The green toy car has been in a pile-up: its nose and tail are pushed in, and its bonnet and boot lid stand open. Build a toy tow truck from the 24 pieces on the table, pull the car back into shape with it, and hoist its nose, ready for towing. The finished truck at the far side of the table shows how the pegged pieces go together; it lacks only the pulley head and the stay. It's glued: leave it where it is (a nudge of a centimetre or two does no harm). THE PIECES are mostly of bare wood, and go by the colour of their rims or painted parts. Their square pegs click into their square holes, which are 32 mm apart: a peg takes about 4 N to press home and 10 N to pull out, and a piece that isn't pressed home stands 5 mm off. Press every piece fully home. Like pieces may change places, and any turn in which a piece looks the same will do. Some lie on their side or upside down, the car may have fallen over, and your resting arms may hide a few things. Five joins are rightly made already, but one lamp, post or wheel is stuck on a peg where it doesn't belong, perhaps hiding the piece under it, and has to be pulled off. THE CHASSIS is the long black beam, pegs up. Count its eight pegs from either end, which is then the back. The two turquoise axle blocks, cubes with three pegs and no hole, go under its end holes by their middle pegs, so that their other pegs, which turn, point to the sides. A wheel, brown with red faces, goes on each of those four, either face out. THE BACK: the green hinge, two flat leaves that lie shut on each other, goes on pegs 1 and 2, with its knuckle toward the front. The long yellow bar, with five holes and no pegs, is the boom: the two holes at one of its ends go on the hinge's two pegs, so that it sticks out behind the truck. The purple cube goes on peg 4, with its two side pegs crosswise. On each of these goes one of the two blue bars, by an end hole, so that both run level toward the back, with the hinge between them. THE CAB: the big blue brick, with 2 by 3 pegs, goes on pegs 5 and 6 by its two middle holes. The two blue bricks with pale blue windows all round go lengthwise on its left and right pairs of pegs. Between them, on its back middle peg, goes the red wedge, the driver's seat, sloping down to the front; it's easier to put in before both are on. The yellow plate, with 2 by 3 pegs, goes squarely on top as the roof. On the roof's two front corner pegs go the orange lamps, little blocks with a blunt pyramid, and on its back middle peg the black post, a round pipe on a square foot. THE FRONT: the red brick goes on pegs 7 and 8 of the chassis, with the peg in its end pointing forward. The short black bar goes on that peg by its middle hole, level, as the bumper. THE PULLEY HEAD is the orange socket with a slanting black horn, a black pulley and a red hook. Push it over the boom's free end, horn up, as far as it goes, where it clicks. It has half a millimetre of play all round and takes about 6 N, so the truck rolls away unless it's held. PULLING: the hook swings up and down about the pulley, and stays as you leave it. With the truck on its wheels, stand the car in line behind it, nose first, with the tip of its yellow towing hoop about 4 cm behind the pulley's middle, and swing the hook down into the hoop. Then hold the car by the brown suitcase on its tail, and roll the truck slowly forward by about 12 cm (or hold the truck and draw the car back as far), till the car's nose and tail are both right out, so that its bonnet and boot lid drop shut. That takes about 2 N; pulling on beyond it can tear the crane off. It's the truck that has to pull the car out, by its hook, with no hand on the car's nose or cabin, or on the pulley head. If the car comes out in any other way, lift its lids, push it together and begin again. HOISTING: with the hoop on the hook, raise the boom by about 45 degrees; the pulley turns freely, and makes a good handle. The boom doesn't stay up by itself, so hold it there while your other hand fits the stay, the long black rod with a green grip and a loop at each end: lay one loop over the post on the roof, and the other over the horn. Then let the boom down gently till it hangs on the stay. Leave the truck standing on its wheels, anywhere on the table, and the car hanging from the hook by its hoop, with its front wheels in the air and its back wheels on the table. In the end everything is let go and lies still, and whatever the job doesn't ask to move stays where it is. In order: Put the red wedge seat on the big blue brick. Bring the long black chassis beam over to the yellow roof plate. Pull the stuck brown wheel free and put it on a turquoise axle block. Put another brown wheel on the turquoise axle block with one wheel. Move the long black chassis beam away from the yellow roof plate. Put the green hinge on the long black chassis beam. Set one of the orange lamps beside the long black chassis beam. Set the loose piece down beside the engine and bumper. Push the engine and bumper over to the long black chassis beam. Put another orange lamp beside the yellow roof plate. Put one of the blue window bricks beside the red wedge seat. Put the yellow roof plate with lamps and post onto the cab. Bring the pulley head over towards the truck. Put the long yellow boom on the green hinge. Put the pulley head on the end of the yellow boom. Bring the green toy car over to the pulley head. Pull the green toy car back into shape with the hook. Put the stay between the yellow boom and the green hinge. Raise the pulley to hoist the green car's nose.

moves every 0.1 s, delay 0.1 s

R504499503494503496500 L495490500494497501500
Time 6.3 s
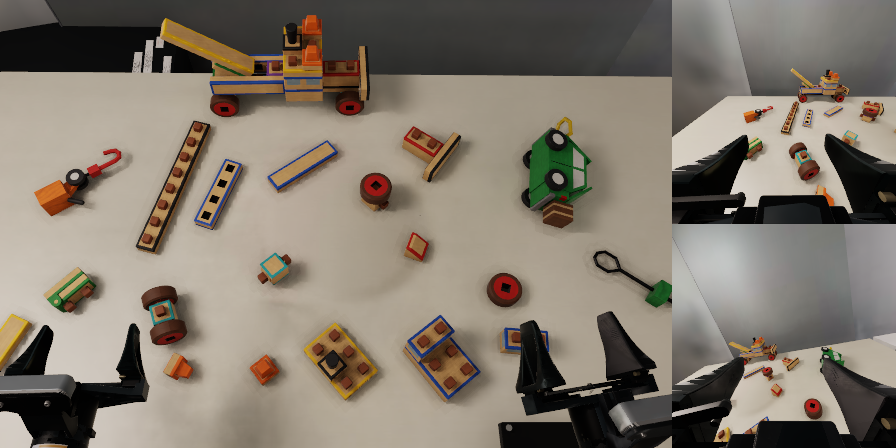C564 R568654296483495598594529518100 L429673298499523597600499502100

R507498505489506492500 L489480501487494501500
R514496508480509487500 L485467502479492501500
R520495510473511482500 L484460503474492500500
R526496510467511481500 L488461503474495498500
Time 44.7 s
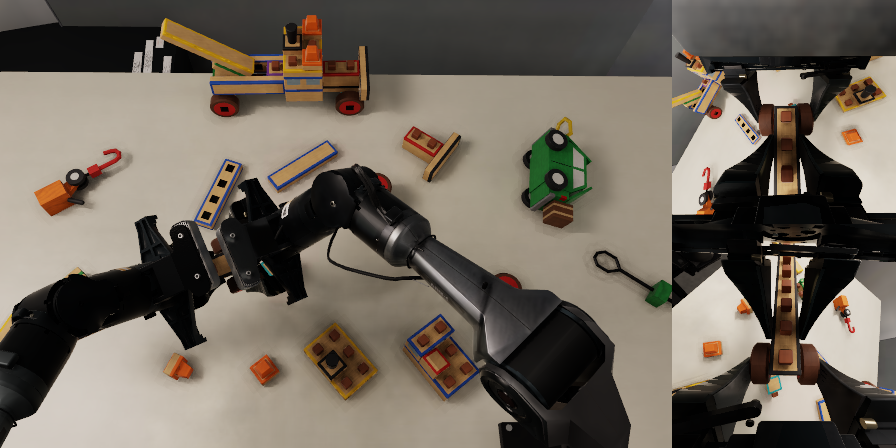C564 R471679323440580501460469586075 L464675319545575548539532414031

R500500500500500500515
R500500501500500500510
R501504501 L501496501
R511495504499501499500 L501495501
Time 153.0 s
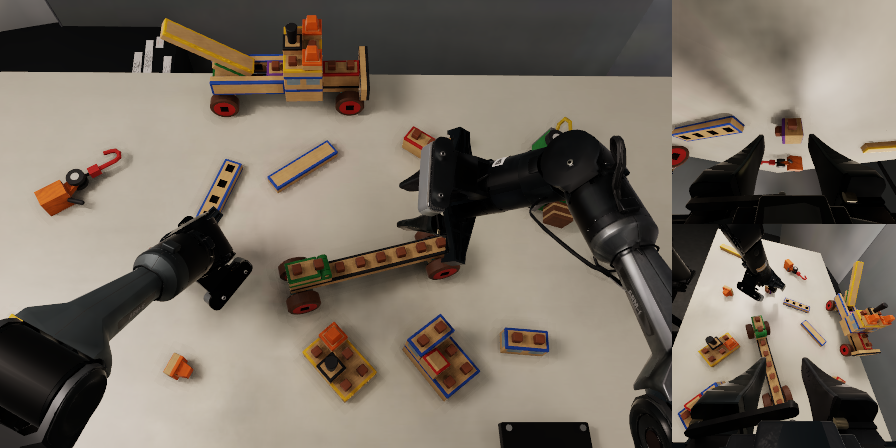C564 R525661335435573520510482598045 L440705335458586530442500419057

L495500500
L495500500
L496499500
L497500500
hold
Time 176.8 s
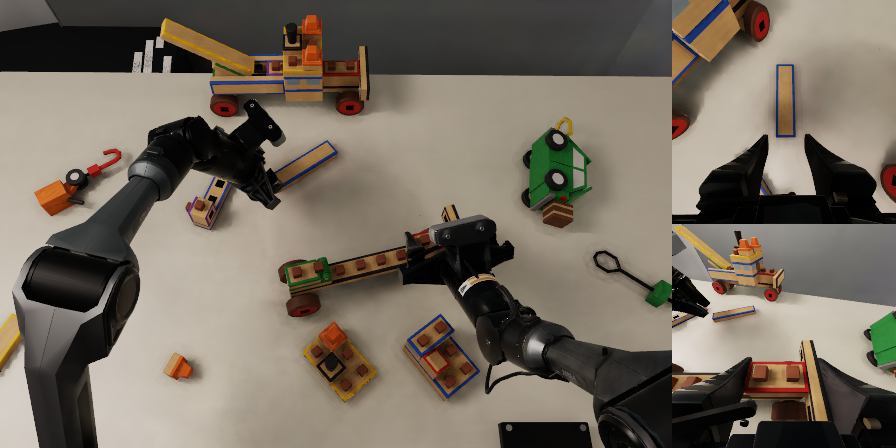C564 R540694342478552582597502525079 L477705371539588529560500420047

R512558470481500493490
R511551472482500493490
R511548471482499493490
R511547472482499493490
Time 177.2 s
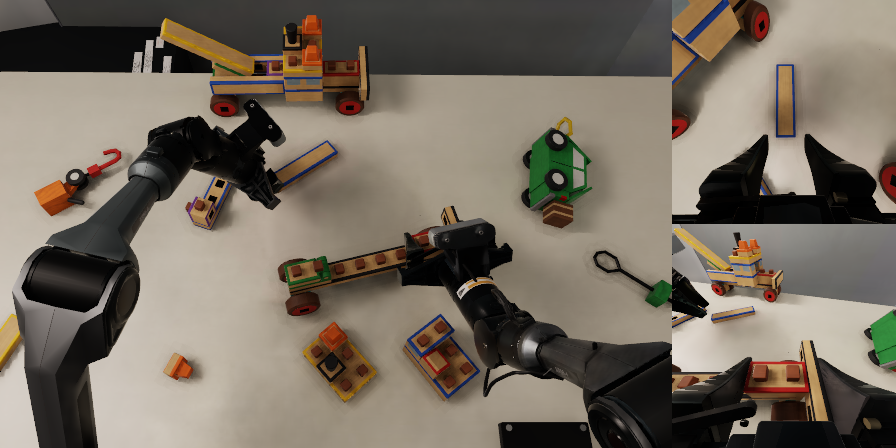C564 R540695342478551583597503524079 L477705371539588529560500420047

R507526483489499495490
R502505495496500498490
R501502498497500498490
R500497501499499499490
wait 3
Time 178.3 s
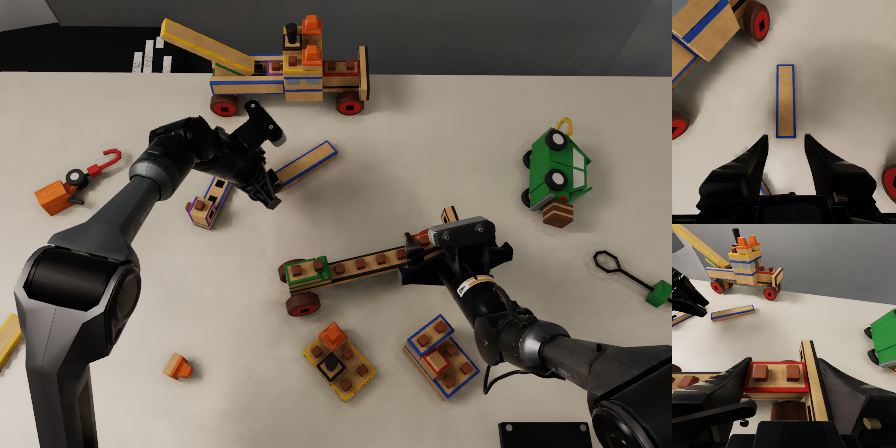C564 R540695342478553582597503524079 L478706372539588529560500420047

L510519507
L507513506
L505508504
L503503503
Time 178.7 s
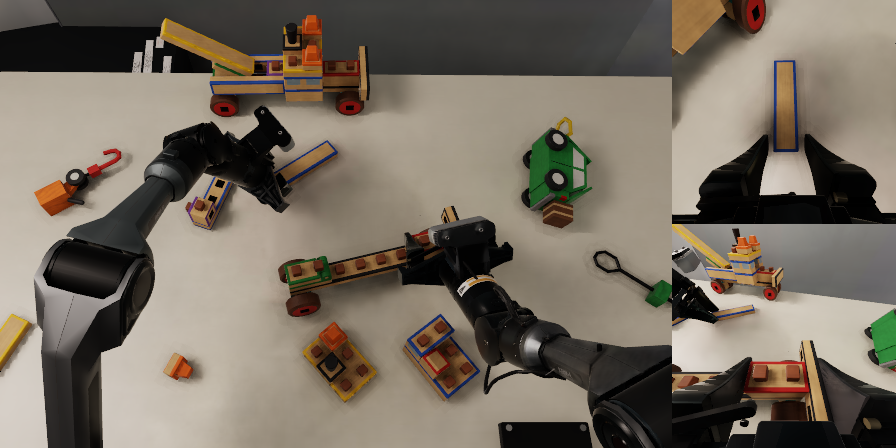C564 R540695342478553582597503524079 L480712374540588528559499419047

L502501502
L501500501501500500471
L500500500500500500471
L500499500500500500485
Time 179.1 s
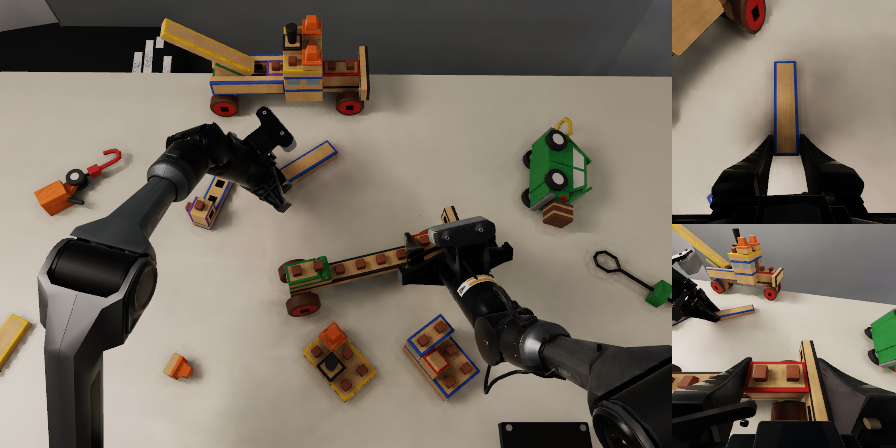C564 R540695342478553582597503524079 L481713374540587528559499419032

L500500500500500500488
L500500500500500500488
L500500500500500500488
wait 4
R499500500501501500515 L497485499500499500490
R499499500501501500515 L494471498500497500490
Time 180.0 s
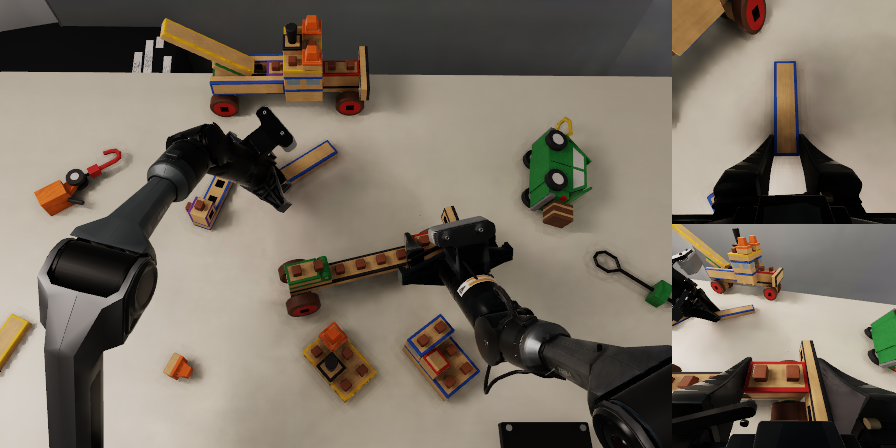C564 R540695342478553582597502524081 L481713374540587528559500419031

R499499500501501500510 L474458489499486501490
L454450482498476502490
L439455472498467502490
R500499500500502502500 L431463468499463502490
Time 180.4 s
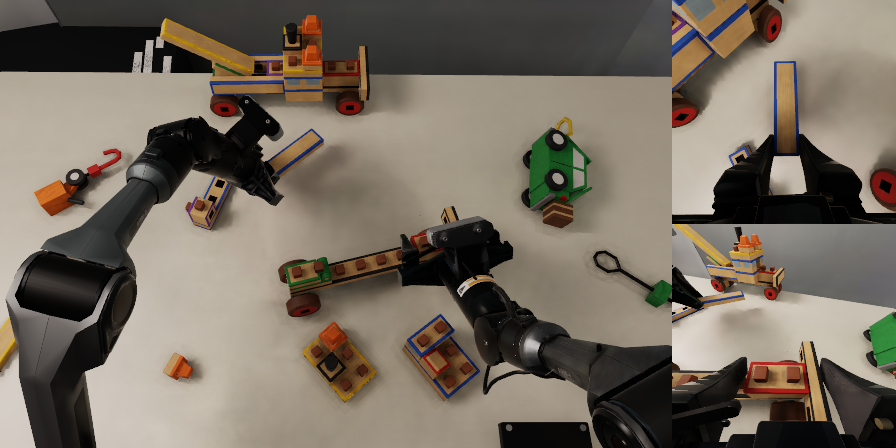C564 R540695342479552582597500525092 L474700370534588533571499429031

R501484498500502502500 L436474467501465501490
R502469495 L444480468502469500490
R510452501503504503500 L462497479503479500490
R517443509505506505500 L477511489502487500490
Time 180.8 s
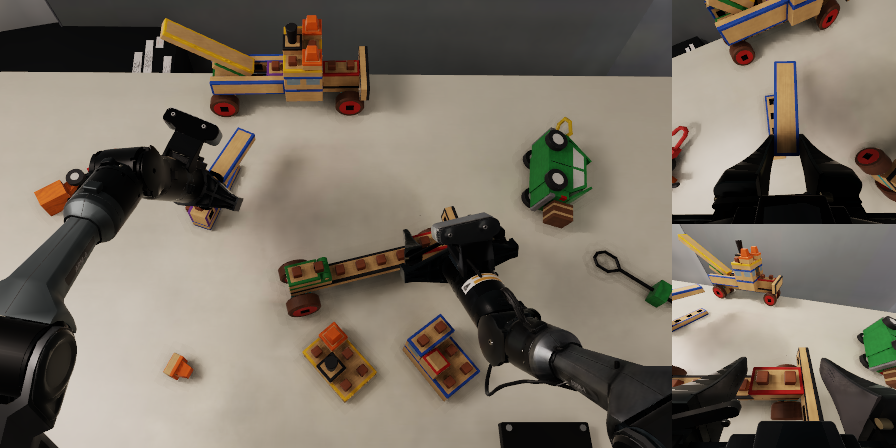C564 R541688341479551584597501523092 L455692358519589542592499460031

R524444516507508506500 L488512497502494501490
R528449518508509506500 L493505499502497501490
R525460515507507504500 L495500501
R522468511506506504500 L496499501
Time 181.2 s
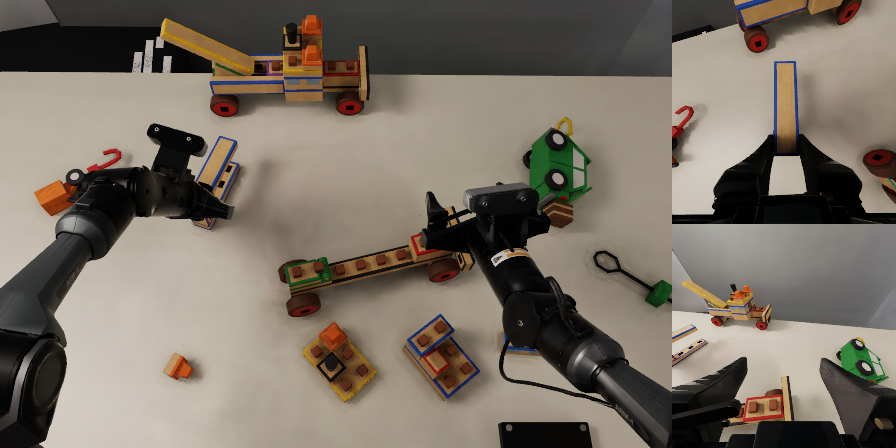C564 R548669346484541590599505515092 L452695356516588544594499467031

R513482506503504502500 L496499501
R506492503 L496499500
R501498501 L497499500
R501499501 L498498500
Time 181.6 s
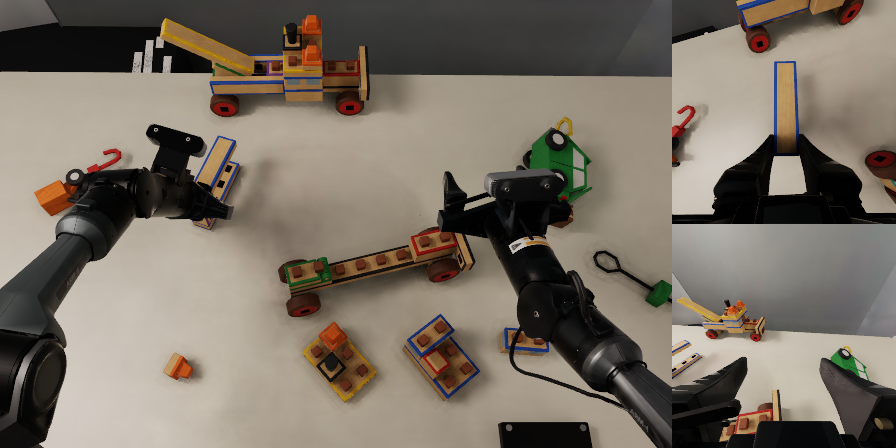C564 R552663348487537592599506512092 L451695356516588545595500467031

L499498500
hold
hold
hold
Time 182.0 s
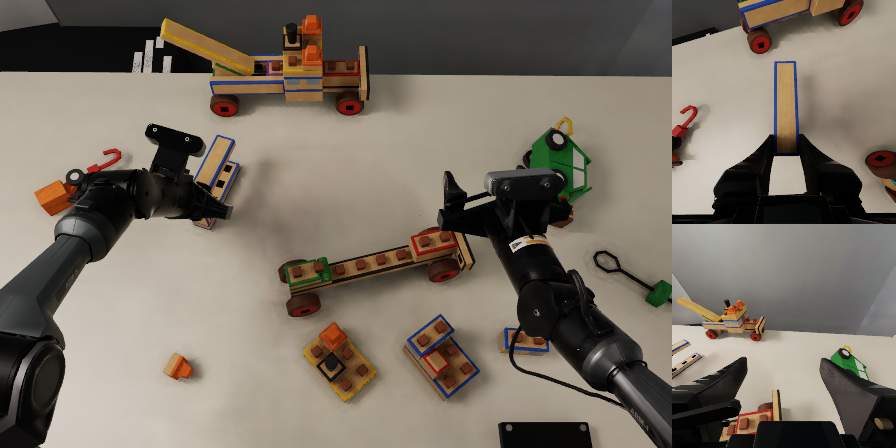C564 R552663348487537592599506512092 L451694356515588545595500467031

hold
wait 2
L499504501
L498508501500500499490
L498510501
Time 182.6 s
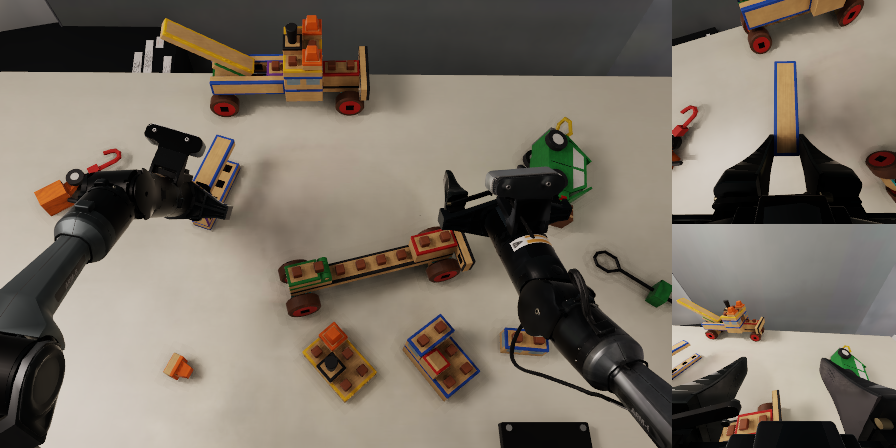C564 R552663349487537592599507512092 L451694357515588546595500468031

L498513500500501498490
L500511500
L501509500
L502506500
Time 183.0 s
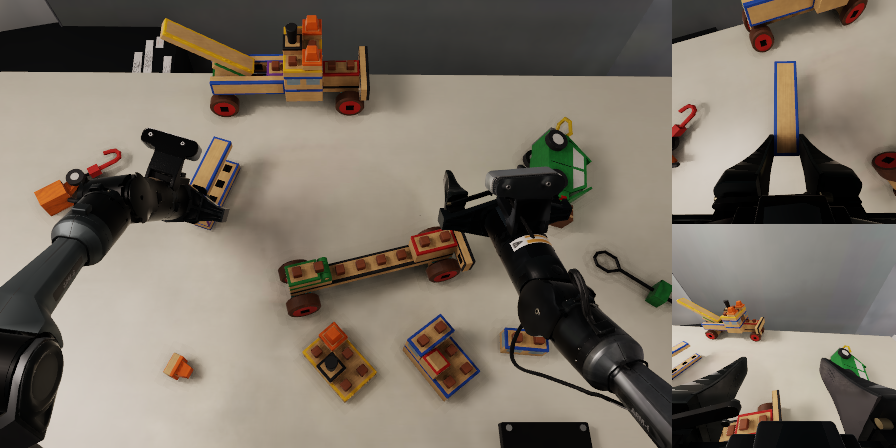C564 R552663349487537592599507512092 L450696357516587547595500468031

L502505500
L502505500
L502505499
L501504499
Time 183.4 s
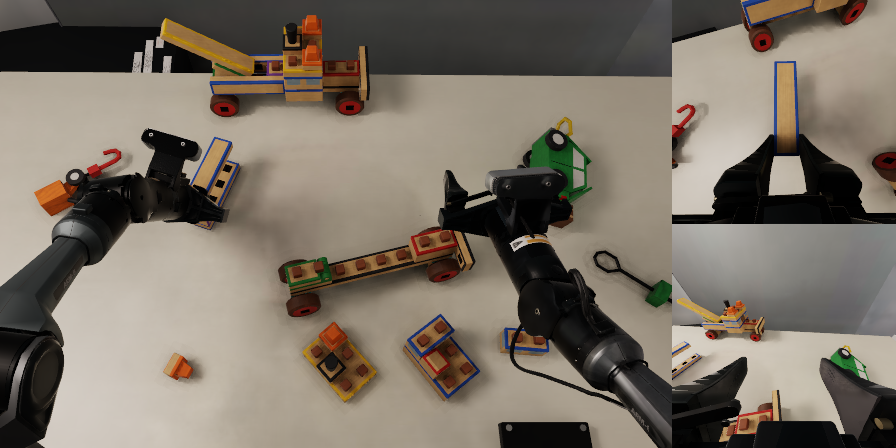C564 R552663349487537592599507512092 L450697357517587547595499468031

L501502500
hold
hold
hold
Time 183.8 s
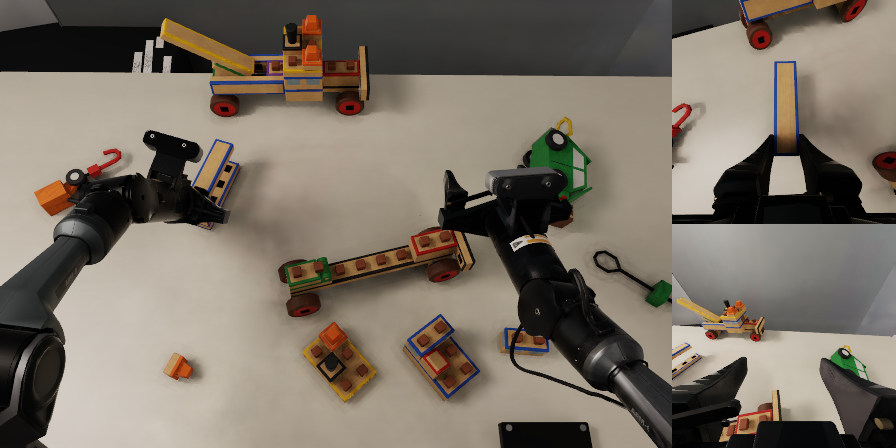C564 R552663349487537592599507512092 L450698357517587546594499467031

hold
L501502500
L501504500
L501504500
L501503499
L501502499
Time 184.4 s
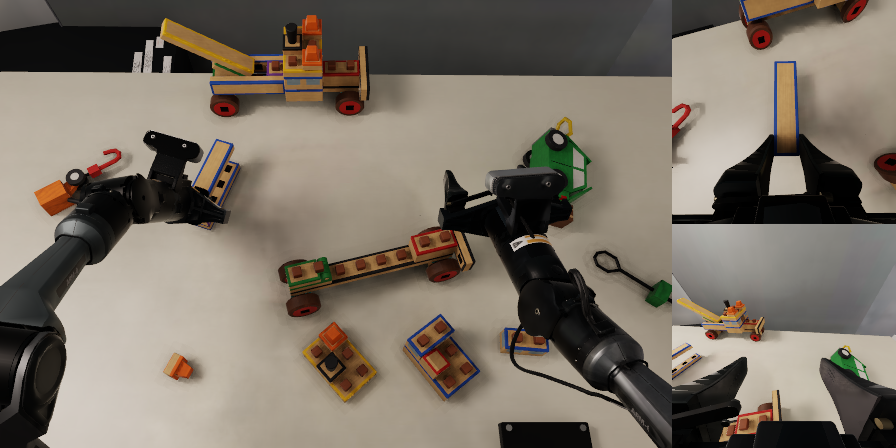C564 R552663349487537592599507512092 L450698357517587546595499468031

L501502498
L500502498
L500502498
L500502498
L500502498
L500502498
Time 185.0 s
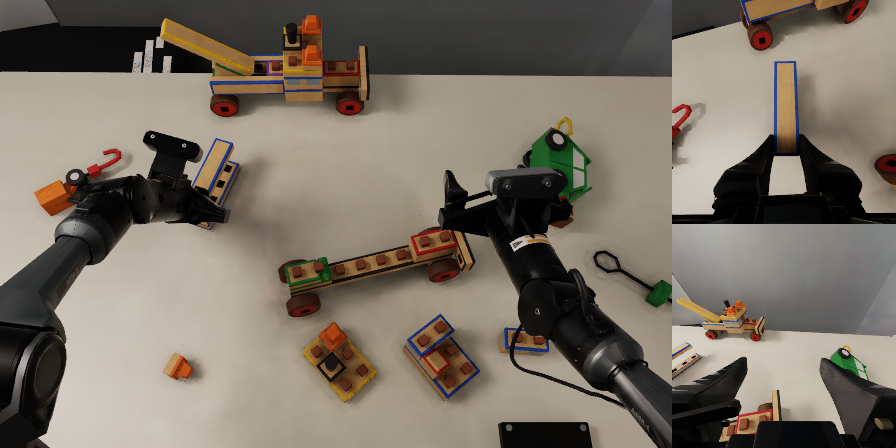C564 R552663349487537592599507512092 L450698357517587547595499468031

L500502498
L500502498
L500502498
L500502498
L500502498
L500502498
L500502499
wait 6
L501501498
L501500497
L502500497
L502500497
L502500497
L502500497
L502500497
L502500498
hold
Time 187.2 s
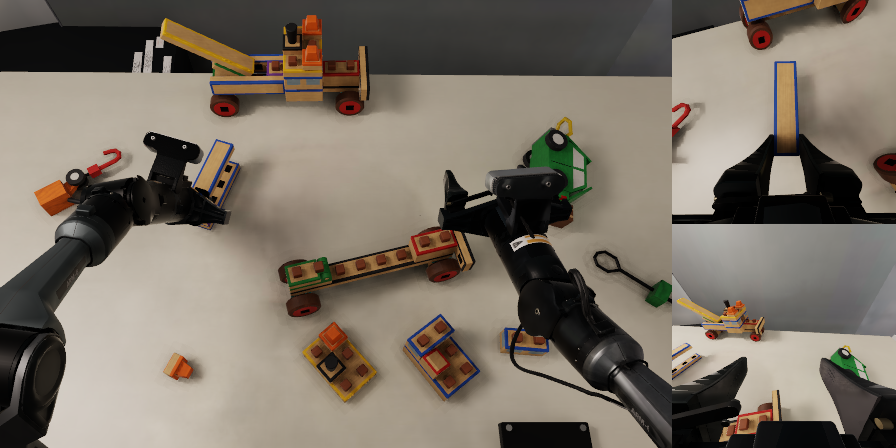C564 R552663349487537592599507512092 L450699356517587546595498468031

L500496503
L500495505
L500495505
L500495504
L500495504
L500496504
L500496504
L500497503
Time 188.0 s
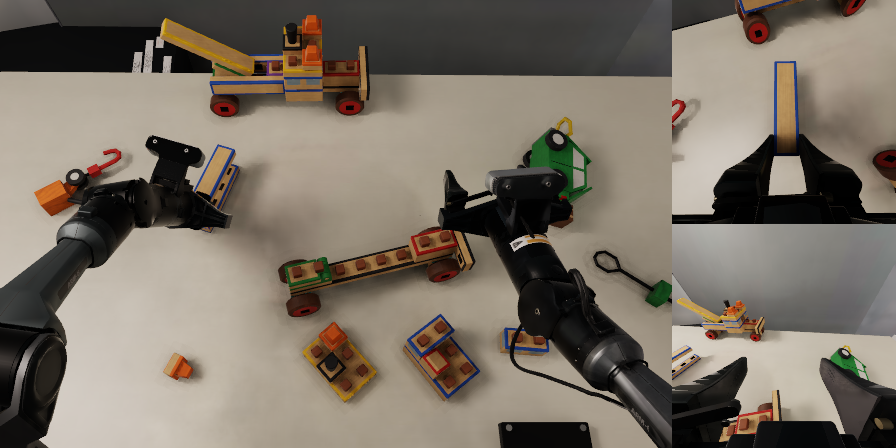C564 R552663349487537592599507512092 L451699355517588545595498468031

L500498502
L499498502
L500498501
L500499501
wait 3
L500500500
L500514492496501501490
L499528484492501501490
L499538479489501501490
L499545474487502502490
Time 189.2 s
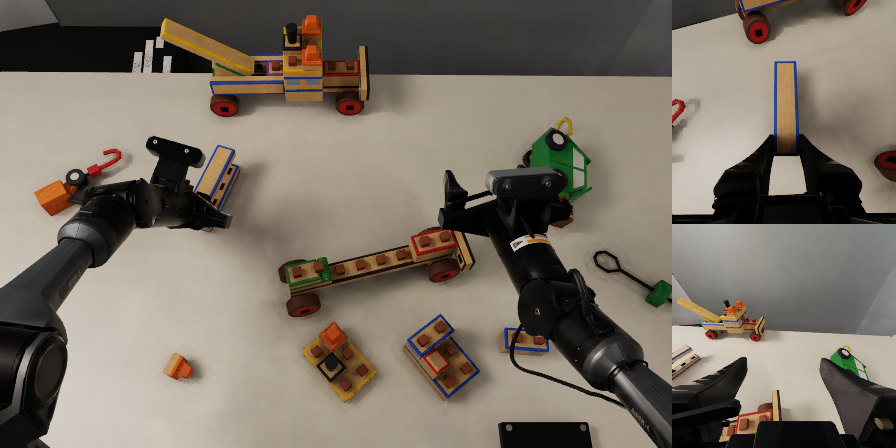C564 R552663349487537592599507512092 L450700355517588545595499468031

L499542474487502502490
L499538475487501501490
L499538475487501501490
L499538475487501501490
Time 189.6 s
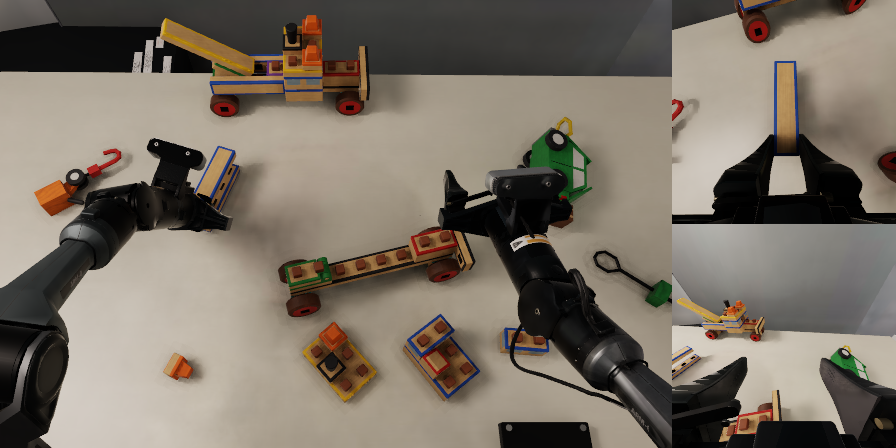C564 R552663349487537592599507512092 L450701355517587546595499467031

L500523485492501500490
L500508495497500500490
L501503499498500500490
L501498502500500499490
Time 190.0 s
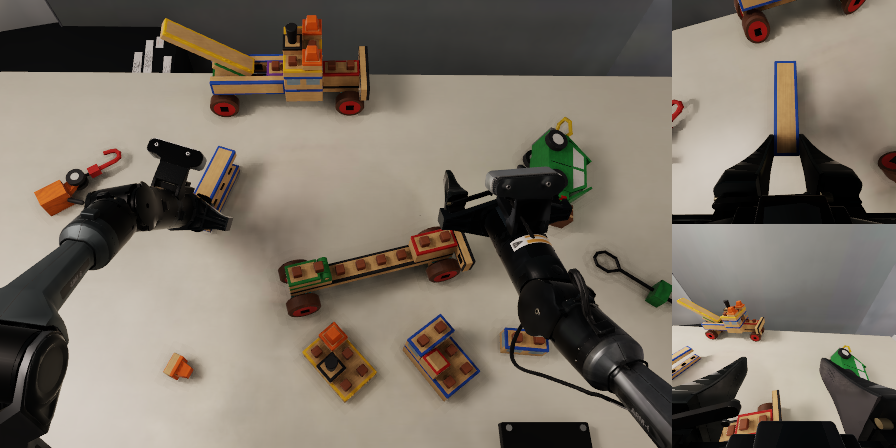C564 R552663349487537592599507512092 L450701355517587546594499467031

L501499502
hold
hold
hold
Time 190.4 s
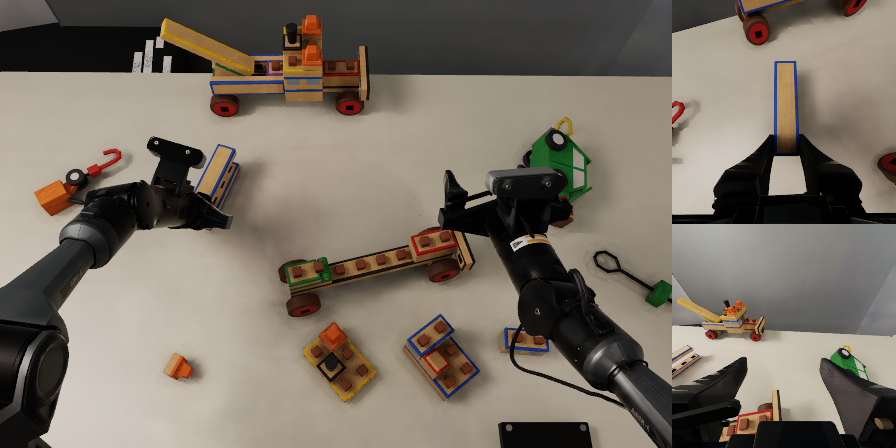C564 R552663349487537592599507512092 L451701356517587546594499467031

hold
hold
L500501499
hold
hold
